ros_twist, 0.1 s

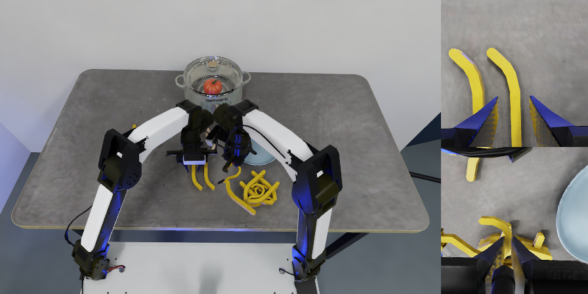R 292 -107 120, -2 -1 -100, 86 -51 -1, 6. L 313 40 50, -27 0 -96, -4 100 2, 28. Camera -151 -42 852, 57 -1 -82, 0 -100 2

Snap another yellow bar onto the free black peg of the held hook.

right_twist: {linear: {x: 0.000, y: 0.000, z: 0.000}, angular: {x: 0.00, y: 0.00, z: 0.00}}
right_gripper: {position: 0.000}
left_twist: {linear: {x: 0.003, y: 0.000, z: -0.086}, angular: {x: 0.00, y: 0.00, z: 0.00}}
left_gripper: {position: 0.028}
